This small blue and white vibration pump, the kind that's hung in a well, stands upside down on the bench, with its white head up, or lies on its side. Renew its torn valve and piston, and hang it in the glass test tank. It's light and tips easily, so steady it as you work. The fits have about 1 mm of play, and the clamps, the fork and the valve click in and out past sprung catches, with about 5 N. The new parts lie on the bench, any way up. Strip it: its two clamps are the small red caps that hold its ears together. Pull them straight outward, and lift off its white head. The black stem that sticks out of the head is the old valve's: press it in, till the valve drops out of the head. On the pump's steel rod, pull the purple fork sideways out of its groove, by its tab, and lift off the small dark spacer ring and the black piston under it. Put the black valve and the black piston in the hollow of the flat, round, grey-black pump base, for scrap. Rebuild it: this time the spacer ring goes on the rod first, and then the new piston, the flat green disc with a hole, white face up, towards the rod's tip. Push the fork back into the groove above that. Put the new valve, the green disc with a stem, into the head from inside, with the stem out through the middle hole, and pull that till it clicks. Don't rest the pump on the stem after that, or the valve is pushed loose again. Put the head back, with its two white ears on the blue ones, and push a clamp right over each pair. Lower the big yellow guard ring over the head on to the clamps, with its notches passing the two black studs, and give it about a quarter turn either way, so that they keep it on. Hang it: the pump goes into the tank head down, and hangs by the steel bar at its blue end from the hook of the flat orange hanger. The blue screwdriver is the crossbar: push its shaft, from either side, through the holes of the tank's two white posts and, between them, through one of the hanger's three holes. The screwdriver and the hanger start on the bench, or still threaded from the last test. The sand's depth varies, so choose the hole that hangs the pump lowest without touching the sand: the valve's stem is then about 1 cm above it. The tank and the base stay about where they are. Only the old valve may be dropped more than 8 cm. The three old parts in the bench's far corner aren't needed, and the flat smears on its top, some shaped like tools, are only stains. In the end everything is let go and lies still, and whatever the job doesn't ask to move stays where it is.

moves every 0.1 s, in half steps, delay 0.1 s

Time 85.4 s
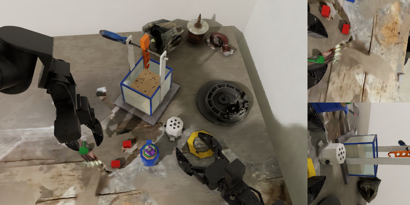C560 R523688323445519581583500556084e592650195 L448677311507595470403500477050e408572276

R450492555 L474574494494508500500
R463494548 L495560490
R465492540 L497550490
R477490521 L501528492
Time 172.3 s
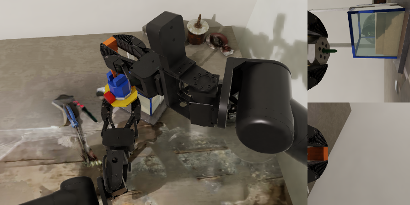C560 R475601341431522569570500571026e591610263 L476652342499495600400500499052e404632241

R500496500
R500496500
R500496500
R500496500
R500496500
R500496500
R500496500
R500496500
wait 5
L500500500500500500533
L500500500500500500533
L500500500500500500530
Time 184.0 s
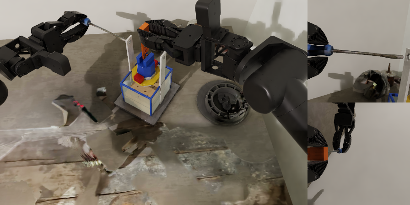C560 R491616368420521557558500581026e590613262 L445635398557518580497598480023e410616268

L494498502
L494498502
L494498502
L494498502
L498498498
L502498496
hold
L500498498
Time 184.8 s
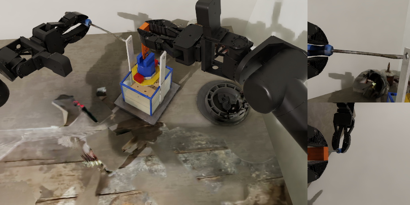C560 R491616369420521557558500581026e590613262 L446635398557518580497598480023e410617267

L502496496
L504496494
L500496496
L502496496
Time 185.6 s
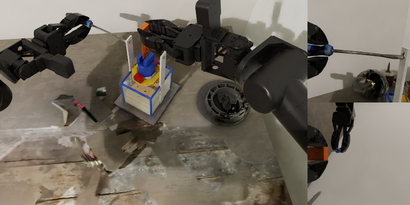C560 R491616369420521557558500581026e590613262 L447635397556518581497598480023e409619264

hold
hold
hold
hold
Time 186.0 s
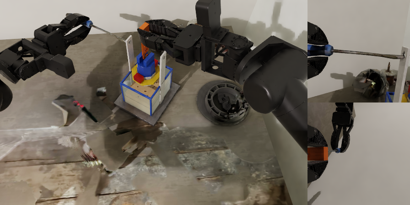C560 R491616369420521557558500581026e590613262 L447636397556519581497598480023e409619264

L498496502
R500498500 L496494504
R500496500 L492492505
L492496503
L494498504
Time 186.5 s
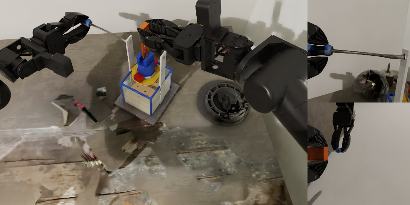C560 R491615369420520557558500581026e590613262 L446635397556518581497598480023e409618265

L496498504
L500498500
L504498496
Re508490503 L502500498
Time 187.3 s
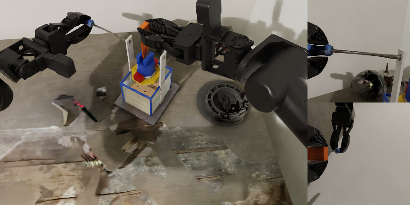C560 R491615368420520557558500581026e591611263 L449634396556518580497598480023e408619263

L502500496
L502500498
L502498498
L500498498
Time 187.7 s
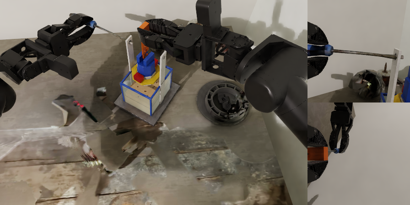C560 R491615368420520557558500581026e591611263 L450634395556518580497598480023e408620262

L502498496
L502498496
L502498496
L500500498
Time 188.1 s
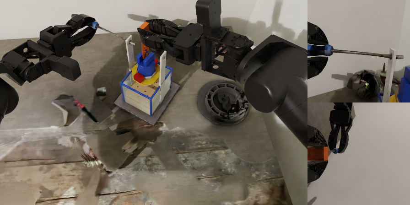C560 R491615368420521557558500581026e591611263 L452634394557518580497598480023e408622261

Re506490502 L500500498
Re508490503 L502500496
L504498496
L502498498
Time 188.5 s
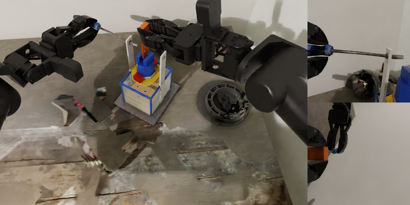C560 R491615368420520557558500581026e592610263 L454634393556518580497598480023e407623260

L500498498
L502500496
L504500496
L502498498
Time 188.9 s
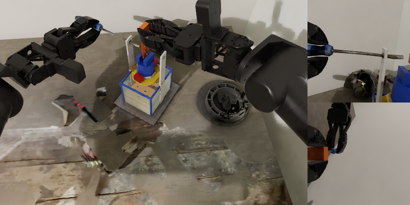C560 R491615368420521557558500581026e592610263 L455634392556518580497598480023e407623259

L502498498
L504498496
L504500496
L504500498
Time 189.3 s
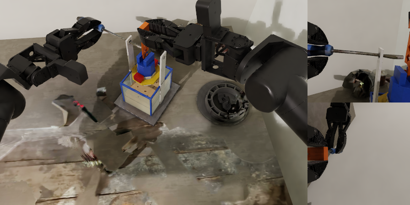C560 R491615368420521557558500581026e592610263 L457634391556518581497598480023e407624258

hold
hold
L496500502
L496500502
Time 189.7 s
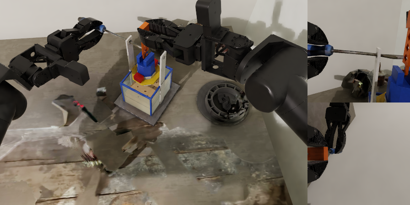C560 R491615368420521557558500581026e592610263 L458634391556518581497598480023e407625257

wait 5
L502500498
L506500496
L510500495
L508500495
L508500495
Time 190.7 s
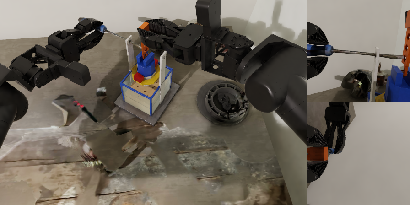C560 R491615368420521557558500581026e592610263 L458634390556518581497598480023e407625256

L508500495
L510500495
L510500495
L508500495
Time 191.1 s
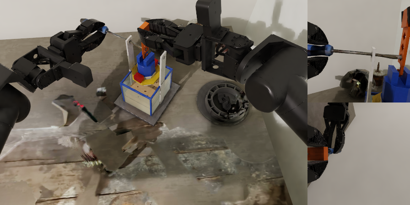C560 R491615369420521557558500581026e592610263 L460634389556518581497598480023e407626255

L508500495
L510500495
L510500495
L508500495
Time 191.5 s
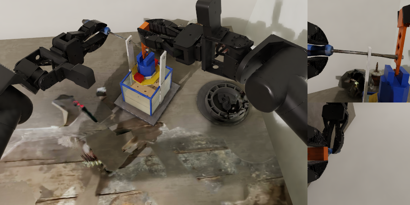C560 R491615369420520557558500581026e592610263 L462634388556518581497598480023e407627255

L508500495
L510500495
L508500495
L508500495
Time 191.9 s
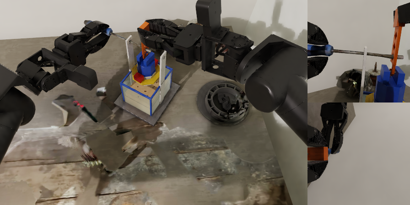C560 R491615369420520557558500581026e592610263 L463634387556518581497598480023e407627254

L508500495
L510500495
L508500497
L508500495
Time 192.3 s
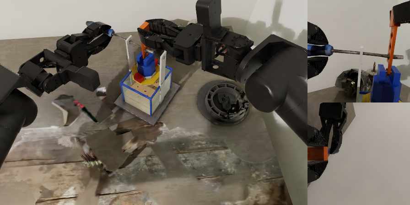C560 R491615369420520557558500581026e592610263 L465634386556518581497598480023e407628253

L510500495
L512500495
L508500495
L508500495
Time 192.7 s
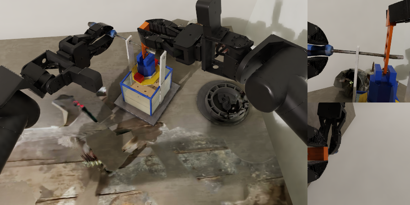C560 R491615369420520557558500581026e592610263 L466634385556518581497598480023e408629253

L508500495
L510500495
L510500495
L508500495
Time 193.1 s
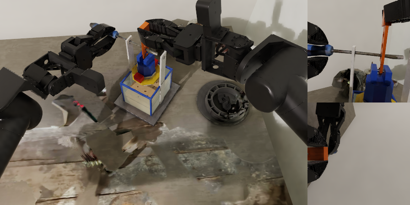C560 R491615369420520557558500581026e592610263 L468634384556518581497598480023e408629252

L510500495
L510500495
L508500495
L508500495
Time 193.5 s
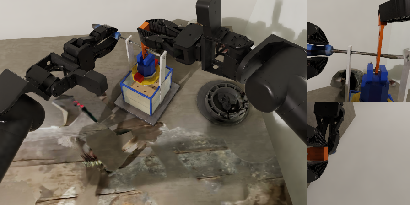C560 R491615369420520557558500581026e592610263 L470634383556518581497598480023e408630251

L508500495
L510500495
L508500495
L510500495
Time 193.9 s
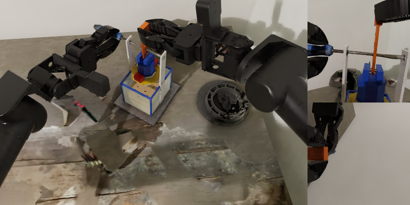C560 R491615369420520557558500581026e592610263 L471634382556518581497598480023e408631251

L510500495
L513498493
L510498495
L510500495
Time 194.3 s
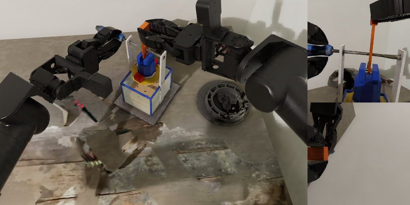C560 R491615369420520557558500581026e592610263 L473634381556519581497598480023e409631250

L510500495
L513500493
L510500495
L506500496
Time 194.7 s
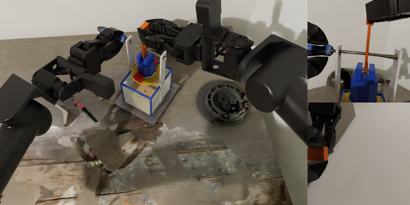C560 R491615369420520557558500581026e592610263 L474634380556518581497598480023e409632250

L504500498
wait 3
R500506500 L504502498
R500510500 L504506496
R500514500 L504508496
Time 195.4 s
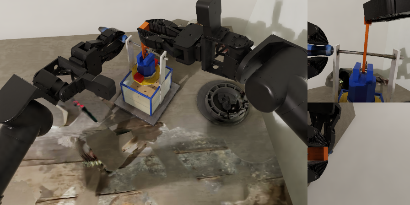C560 R491616369420520557558500581026e592610263 L475634380556518581497598480023e409632249

R500516500 L504510496
R500512500 L504506498
R500512500 L504506498
R502512500 L504506498
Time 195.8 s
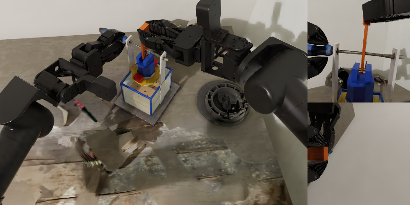C560 R491616369420520557558500581026e592611262 L475635380556518581498598480023e409633249

R502512500 L504506498
R502512500 L504506498
R502510500 L504504498
R500510498 L504504498
R500510500 L502504498
R500510500 L502504496
R500510498 L502502496
R500510498 L502502498
R502510498 L502502498
R502510498 L502502498
R500510498 L502502498
R500510500 L502502498
R500510500 L502502498
R500510498 L502502498
R500510498
R502510498
R502510498
R500510500
R500510500
R500510500
R500510498
R502510498
R502510498498500500521 L502502498500502500528
R500510498498500500521 L502502498500502500528
R500508500498500498518 L496498502500500498524
R502506500498500498508 L490494505500498498510
R500504500 L490492505
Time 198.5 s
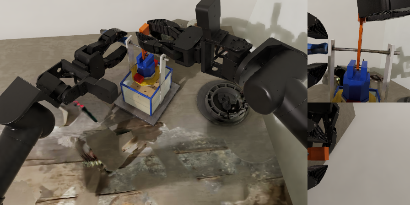C560 R491617369420520557558500581044e591611262 L477637379557519580497598479048e409633249

R500504498 L489492507
R500504498 L489492507
R500504498 L490492505
R500492498 L482488493
R500480500 L473486482
R502462502 L462484471
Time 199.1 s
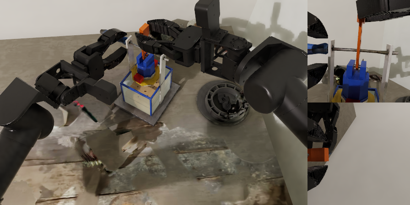C560 R491616368420521557558500582046e592610263 L476636377558519579497598479050e408632247

R502452500 L458482463
R491448483 L449474451
R484448469 L442466440
R482460467 L449470453
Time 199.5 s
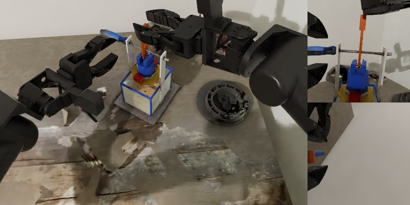C560 R490607366421521557558501581046e592607264 L469633367558519579497598479050e401631239

R488472475 L462478467
R497488490 L477486486
R500496498 L486490499
L490492505
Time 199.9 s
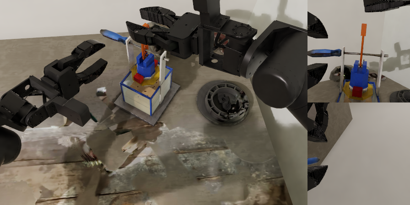C560 R487602362420521557558500582046e593606264 L464630361558519580497598479050e396628232

L490492505
L490492505
L490492505
L490490505
L490490505
L494494504
L494496504
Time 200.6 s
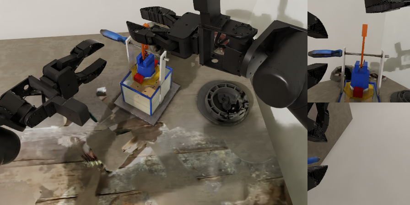C560 R487602362420521557558500581046e593606264 L464630361557519580497598479050e396628231

L494494504
L496496504
hold
hold
hold
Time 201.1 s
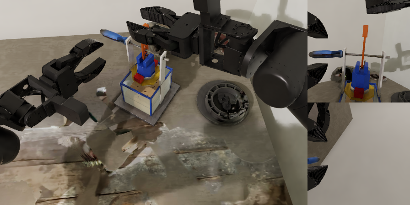C560 R488602362420521557558500581046e593606264 L463629361557519580497598479050e396628231

hold
hold
hold
hold
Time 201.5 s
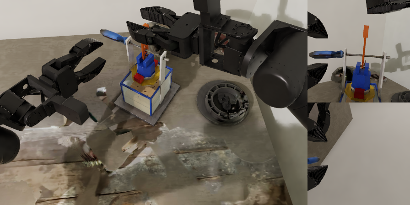C560 R488602362420521557558500581046e593606264 L463629361557518580497598479050e396628232

hold
hold
hold
hold
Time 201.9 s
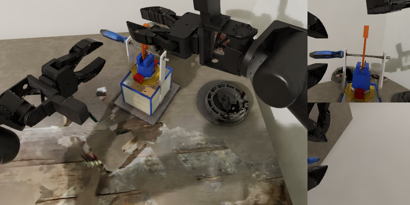C560 R488602362420521557558500581046e593606264 L463629361557518580497598480050e396628232

hold
hold
hold
hold
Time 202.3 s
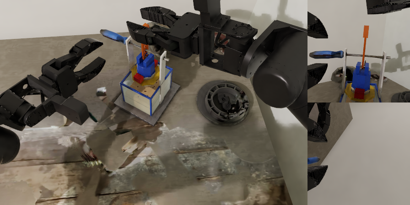C560 R488602362420521557558500581046e593606264 L463629361557518580497598480050e396628232

done
